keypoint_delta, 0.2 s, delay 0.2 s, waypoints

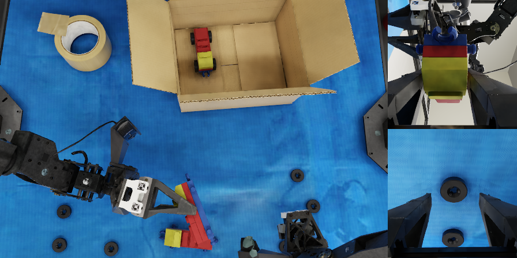R 202 651 -99, 1 100 -1, -11 1 99, 42. L -2 525 -15, 98 0 -22, 0 -100 0, 31. Camera 681, 2 98 21, 100 -2 0

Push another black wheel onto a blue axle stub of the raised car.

R502521501504500500502498509 L496502501501514498499494498
